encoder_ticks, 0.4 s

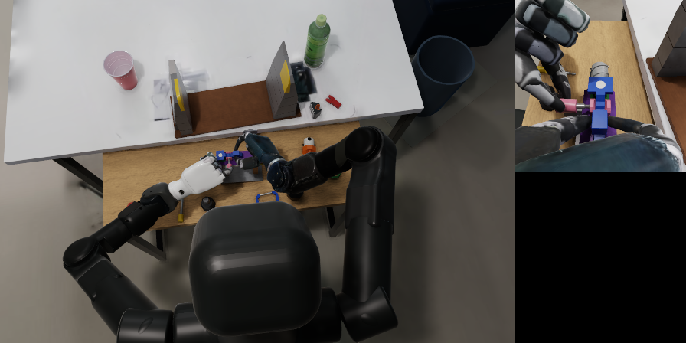R joints -86 -28 116 -13 79 10 -62, 450 18 100, 4 83 -56, 100 -2 4, 12, tips -19 99 155, -24 137 168, -25 101 110, -42 106 103, -57 111 98. L joints -37 40 -60 2 83 5 34, 412 38 90, 48 -63 -61, -11 -73 67, 13, tips 7 97 163, 3 128 176, 26 102 112, 42 102 104, 58 110 101. Camera 7 -12 1219, 32 -2 -95, -11 -99 -1
1071,1734,3368,1902,2949,2161,1343,12,-19,99,155,-24,137,168,-25,101,110,-42,106,103,-57,111,98,1626,2508,1361,2073,2991,2106,2436,13,7,97,163,3,128,176,26,102,112,42,102,104,58,110,101

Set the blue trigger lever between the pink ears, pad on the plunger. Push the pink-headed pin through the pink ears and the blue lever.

1071,1734,3368,1902,2949,2161,1343,0,-19,99,155,-24,137,168,-25,101,110,-42,106,103,-57,111,98,1621,2505,1361,2080,2987,2104,2434,0,7,97,163,3,128,176,26,102,112,42,102,104,58,110,101
